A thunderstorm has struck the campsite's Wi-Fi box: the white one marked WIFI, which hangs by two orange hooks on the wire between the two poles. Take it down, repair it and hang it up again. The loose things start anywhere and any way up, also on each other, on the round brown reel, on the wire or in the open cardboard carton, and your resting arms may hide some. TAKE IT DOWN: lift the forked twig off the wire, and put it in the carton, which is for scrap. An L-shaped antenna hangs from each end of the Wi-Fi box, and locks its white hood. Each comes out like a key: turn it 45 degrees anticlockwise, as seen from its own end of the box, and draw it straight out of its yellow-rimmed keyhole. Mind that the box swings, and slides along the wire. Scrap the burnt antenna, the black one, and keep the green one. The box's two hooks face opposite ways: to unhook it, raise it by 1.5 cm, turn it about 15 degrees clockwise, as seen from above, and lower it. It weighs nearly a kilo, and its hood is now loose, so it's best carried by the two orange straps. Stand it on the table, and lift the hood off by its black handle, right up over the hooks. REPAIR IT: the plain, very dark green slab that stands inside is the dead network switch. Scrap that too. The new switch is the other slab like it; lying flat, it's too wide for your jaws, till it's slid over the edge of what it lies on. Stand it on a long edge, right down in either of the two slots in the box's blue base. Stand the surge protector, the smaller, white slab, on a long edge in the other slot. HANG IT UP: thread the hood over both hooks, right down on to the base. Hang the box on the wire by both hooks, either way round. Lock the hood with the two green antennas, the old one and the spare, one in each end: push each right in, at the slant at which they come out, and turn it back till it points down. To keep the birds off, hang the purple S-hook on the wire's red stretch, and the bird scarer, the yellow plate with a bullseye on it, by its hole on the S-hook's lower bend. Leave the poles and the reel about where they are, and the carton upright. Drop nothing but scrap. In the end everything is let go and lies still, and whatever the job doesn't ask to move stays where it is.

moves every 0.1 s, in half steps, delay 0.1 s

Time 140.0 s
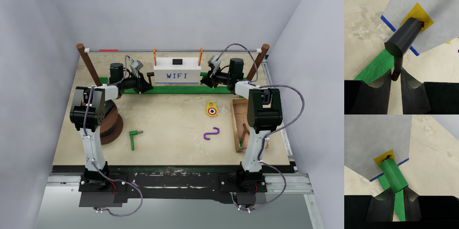C561 R538716423419533548551500586011 L474722414585532542552458426017

R499500496 L496500537507500499530
L493514537503500500519
L492532527494502500521
L491550517489502500508
L493560507484502501506
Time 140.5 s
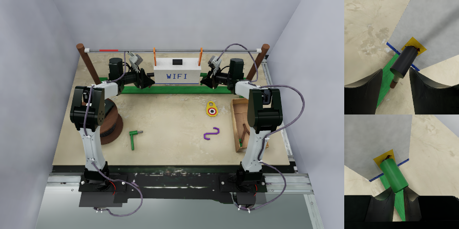C561 R537716422418533547550502587012 L475715420585526545552466422053

L494560500484502501500
L493552498486502500500
L493550498486502500500
L489550497486502500500
R501500504 L486548494486502500500
R501500504 L472544488486502500500
L464542482484502501500
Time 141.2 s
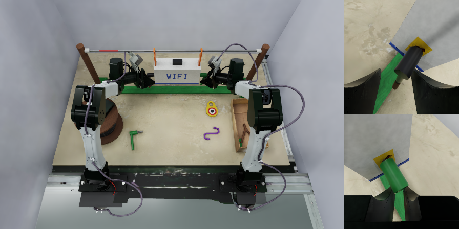C561 R537716422418533547550501587012 L474716420585526545552465422054

L462540481484502501500
L464540476484502501500
L471536472487504501500
L474532470487506501500
L472526471487506501500
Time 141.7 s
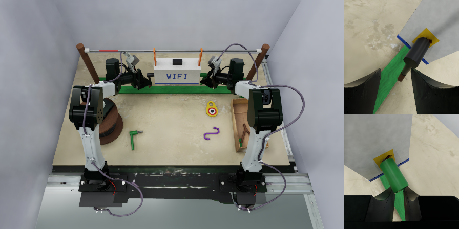C561 R537716422418533547550501587012 L470717420585527545553464423054

L475524474489504500500
L475524474489504500500
L477528473487504501500
L481528474489504500500
L484530477487504501500
